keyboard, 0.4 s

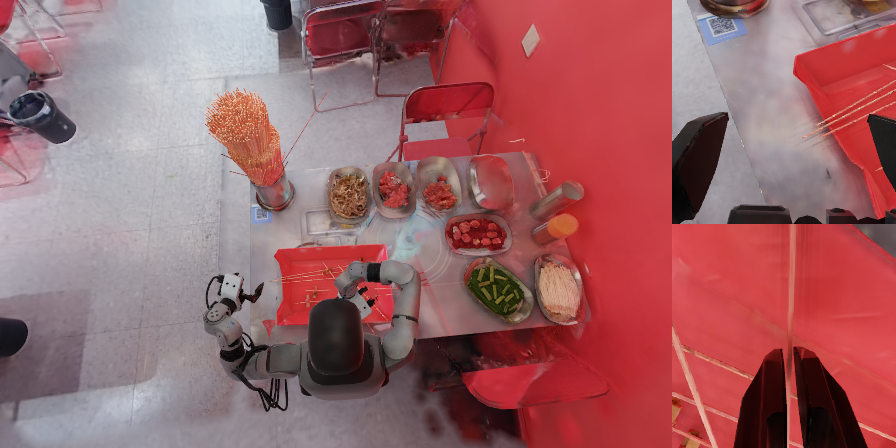R 49 1111 126, 16 96 -23, -82 0 -57, 5. L -272 983 180, 31 59 74, 93 -4 -36, 82. Camera 1161, -1 94 35, 100 1 0

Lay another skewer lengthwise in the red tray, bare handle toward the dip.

R> r25 s1 x5 L> d67 f17 w41 k1 e25 j8 x10
